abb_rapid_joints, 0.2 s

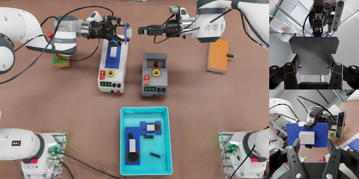R joints 5 19 30 -117 106 123 -94, 485 9 332, 1 100 -9, 71 -7 -70, 60. L joints 1 35 -21 -109 -92 84 10, 472 68 336, -32 -90 31, 71 -1 71, 58. Camera -38 27 1054, 32 1 -95, -1 -100 -1
T_ROB_R: MoveAbsJ [5.0,18.9,29.7,-117.4,106.0,123.4,-94.4], vmax, fine, tool0;
T_ROB_R: g_MoveTo 60.4;
T_ROB_L: MoveAbsJ [0.7,35.1,-20.9,-108.8,-91.9,84.0,9.9], vmax, fine, tool0;
T_ROB_L: g_MoveTo 58.1;

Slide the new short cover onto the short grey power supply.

T_ROB_R: g_MoveTo 61.0;
T_ROB_L: MoveAbsJ [0.1,38.3,-21.2,-106.8,-94.9,84.7,12.3], vmax, fine, tool0;
T_ROB_L: g_MoveTo 17.9;
